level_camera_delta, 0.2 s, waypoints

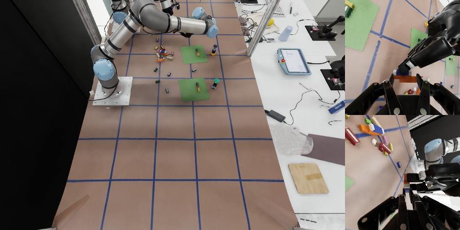R 37 932 1270, -79 46 41, -32 -87 37, 15. L 12 932 1260, 32 87 -38, 19 -45 -87, 63. Camera 1033, 0 88 47, 100 0 0

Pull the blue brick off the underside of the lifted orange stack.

R510499503500500500499 L500500500500500500497
